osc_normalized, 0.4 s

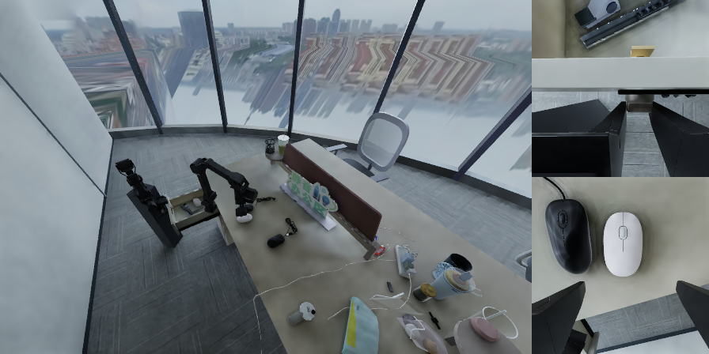R -19 -553 111, 0 4 -100, -88 -47 -2, 84. L -34 102 -142, 31 -24 -92, -66 -75 -3, 18. Camera -640 -915 991, 72 23 -66, 31 -95 0

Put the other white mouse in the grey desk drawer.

[0.034, -0.093, -0.261, 0.016, 0.005, -0.016, -0.94, 0.000, 0.000, 0.000, 0.000, 0.000, 0.000, 0.71]
